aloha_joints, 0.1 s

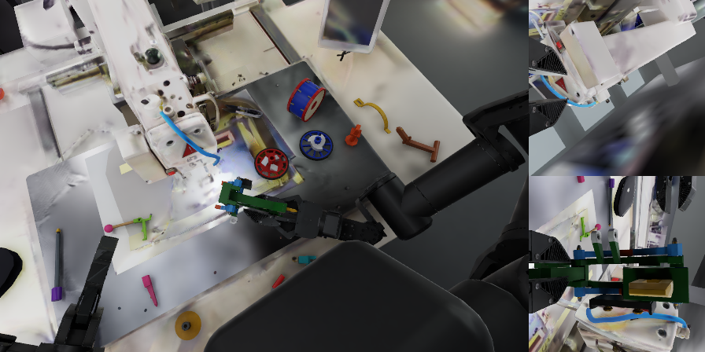R joints 100 -113 -37 -132 -27 -23 -46, 324 -54 138, 69 71 -14, 72 -66 23, 16. L joints 45 31 30 -135 101 31 -24, 346 211 246, 75 -65 15, -41 -26 88, 29. Camera 137 14 757, 35 -19 -92, -47 -88 0
[0.785, 0.548, 0.522, -2.360, 1.769, 0.548, -0.427, 0.27, 1.740, -1.976, -0.650, -2.304, -0.466, -0.403, -0.810, 0.15]

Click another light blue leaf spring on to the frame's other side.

[0.769, 0.586, 0.605, -2.282, 1.835, 0.582, -0.432, 0.28, 1.422, -1.614, -0.566, -2.617, -0.694, 0.043, -0.467, 0.00]
